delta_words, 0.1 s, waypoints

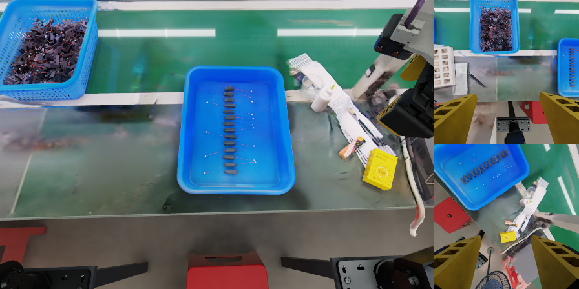R 268 278 207, -15 94 31, 56 -18 81, 75. L -399 229 200, 0 87 50, 100 -2 4, 93. Camera 547, 1 91 41, 100 -1 0

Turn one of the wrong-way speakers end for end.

R left 41 down 25 near 5 tipnear 1 ccw 21 tipright 6 close 8
